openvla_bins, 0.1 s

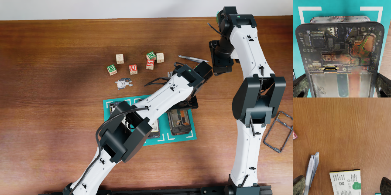R 267 -129 935, -1 35 94, 4 94 -35, 82. L 116 35 901, -1 35 94, 99 -13 6, 70. Camera 907, 1 -35 -94

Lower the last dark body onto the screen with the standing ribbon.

128 128 128 128 128 128 225 128 129 130 128 128 128 173
